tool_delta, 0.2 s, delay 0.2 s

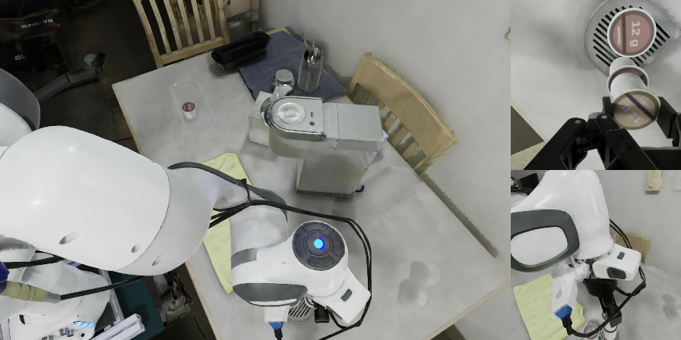R 142 765 139, 17 99 -1, 1 1 100, 46. Camera 888, 0 86 52, 100 0 0

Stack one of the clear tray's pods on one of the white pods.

R500500501500500500528
